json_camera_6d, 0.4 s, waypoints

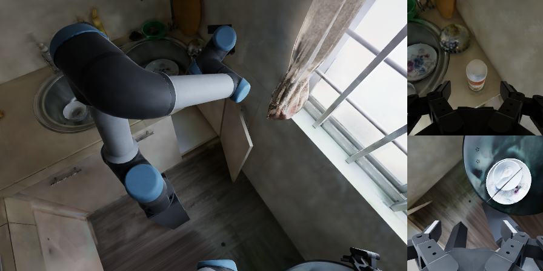R 338 346 498, 0 44 90, -18 88 -43, 85. L 59 -373 970, -4 -20 98, 100 -5 3, 73. Camera 1678, 0 -45 -89
{"right": {"position": [0.338, 0.346, 0.498], "rotation": [0.983, 0.166, -0.080, -0.185, 0.883, -0.431], "gripper": 0.085}, "left": {"position": [0.059, -0.373, 0.970], "rotation": [-0.043, -0.979, -0.199, 0.998, -0.050, 0.028], "gripper": 0.073}}

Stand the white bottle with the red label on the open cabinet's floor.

{"right": {"position": [0.338, 0.346, 0.498], "rotation": [0.983, 0.166, -0.080, -0.185, 0.883, -0.431], "gripper": 0.085}, "left": {"position": [0.058, -0.390, 1.049], "rotation": [-0.037, -0.979, -0.203, 0.999, -0.043, 0.021], "gripper": 0.073}}
